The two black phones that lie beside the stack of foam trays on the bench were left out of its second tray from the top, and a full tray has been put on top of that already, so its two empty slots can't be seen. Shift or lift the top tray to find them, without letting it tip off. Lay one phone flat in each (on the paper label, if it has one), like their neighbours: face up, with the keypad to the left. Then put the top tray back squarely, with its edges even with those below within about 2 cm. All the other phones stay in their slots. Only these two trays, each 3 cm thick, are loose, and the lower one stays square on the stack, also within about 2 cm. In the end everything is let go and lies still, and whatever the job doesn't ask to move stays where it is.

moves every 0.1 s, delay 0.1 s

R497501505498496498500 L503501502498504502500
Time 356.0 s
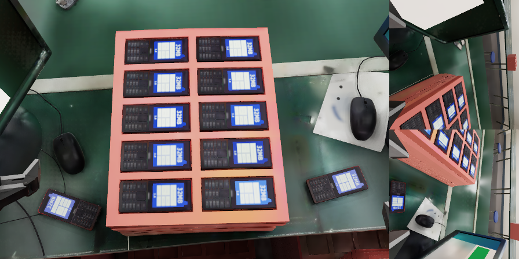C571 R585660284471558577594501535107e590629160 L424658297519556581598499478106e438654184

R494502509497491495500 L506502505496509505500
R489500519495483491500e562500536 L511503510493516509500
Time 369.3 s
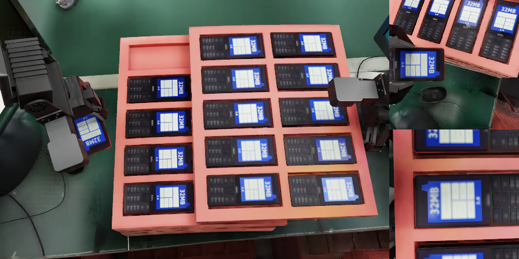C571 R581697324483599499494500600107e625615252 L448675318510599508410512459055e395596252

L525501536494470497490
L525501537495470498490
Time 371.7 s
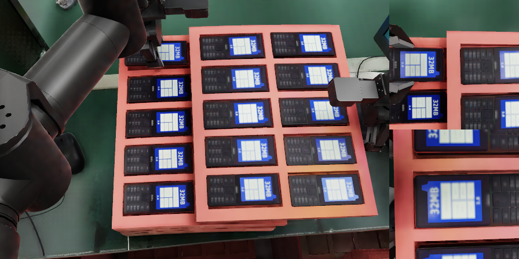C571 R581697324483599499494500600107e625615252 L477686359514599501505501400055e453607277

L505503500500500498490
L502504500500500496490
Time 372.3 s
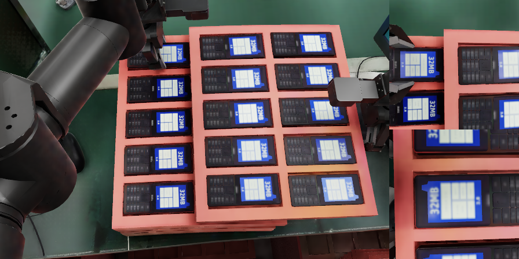C571 R581697324483599499494500600107e625615252 L479687359517599501505501400055e453608277

hold
L500500500499500500519
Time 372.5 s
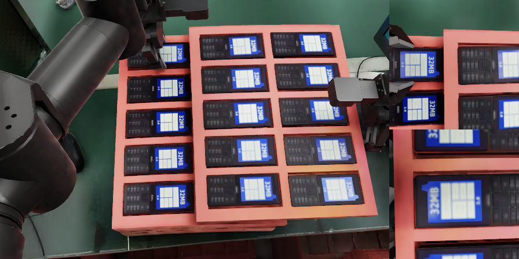C571 R581697324483599499494500600107e625615252 L479687359517599501505501400055e453608277

L500500500499500500519
L501499500500500500513
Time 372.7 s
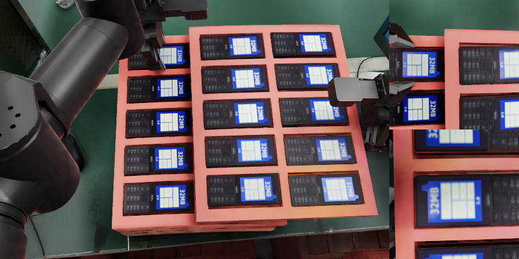C571 R581697324483599499494500600107e625615252 L479688358517599501505500400064e454608277

hold
hold
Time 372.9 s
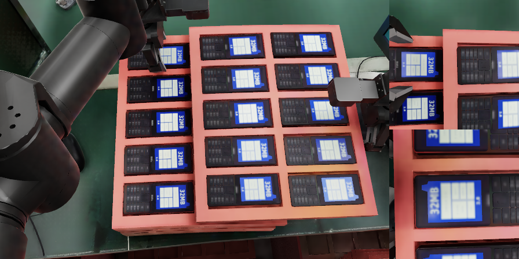C571 R581697324483599499494500600107e625615252 L479687358517598501505500400072e454608277

hold
hold
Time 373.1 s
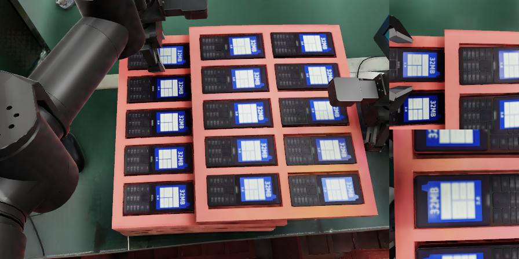C571 R581697324483599499494500600107e625615252 L479687358517599501505500400072e454608277

L499491500500500500506
L497482500500500500506
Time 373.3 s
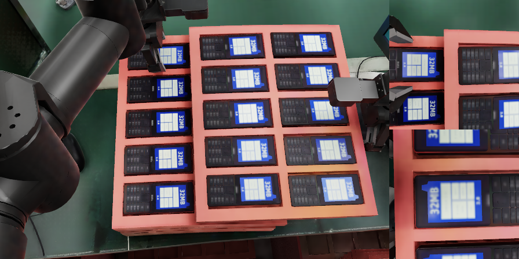C571 R581697324483599499494500600107e625615252 L479687358517599501505500400072e453608277

L481475492501500500514
L468472483501500500511
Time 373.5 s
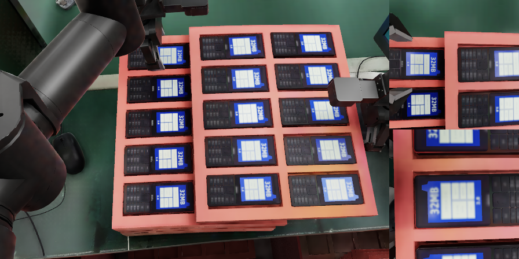C571 R581697324483599499494500600107e625615252 L477681357517599501505500400080e443607277

L455476474500500500516
L452479471500500500511
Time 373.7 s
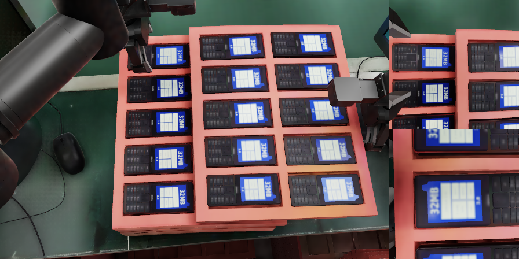C571 R581697324483599499494500600107e625615252 L471677353517599501505500400088e433606275

L457484473500500500513
L464487477500500500508
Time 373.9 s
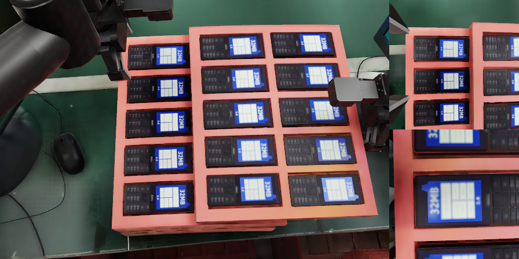C571 R581697324483599499494500600107e625615252 L462673347517599501505500400096e420605270

L475491483500500500508
L482494488
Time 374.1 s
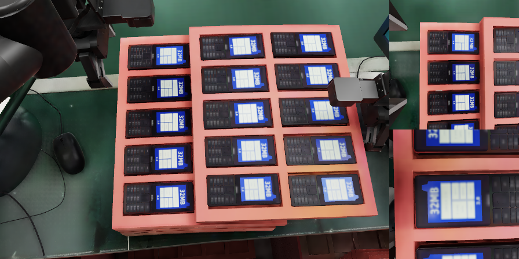C571 R581697324483599499494500600107e625615252 L456671342517599501505500400102e413604266

L491498493
L496500497
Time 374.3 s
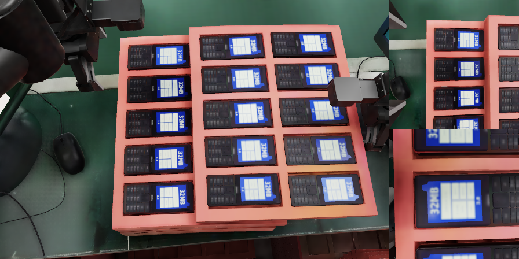C571 R581697324483599499494500600107e625615252 L453670340517599501505500400105e410603264

hold
hold
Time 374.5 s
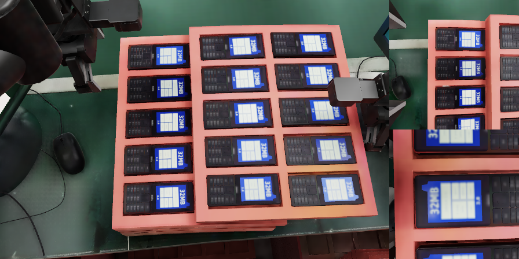C571 R581697324483599499494500600107e625616252 L453670340517599501505500400105e409603264

hold
R492499500 L492501494
R484499500 L485503488
R471496499 L470506478
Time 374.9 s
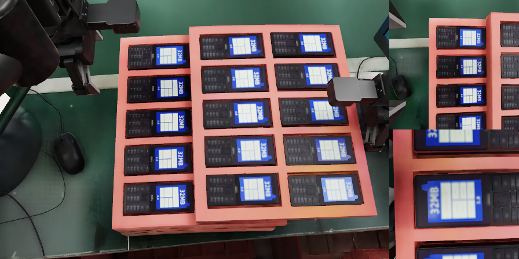C571 R580697324484599499495500600107e625616252 L451670338517599501505500400105e407603262

R465492499 L460507470
R459489499 L451509465
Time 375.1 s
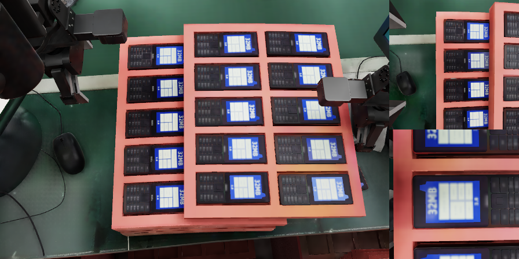C571 R575697323484599499496500600107e623618253 L445671333517598501504500400105e402603257

R457489498 L450509463
R457488499 L449512463
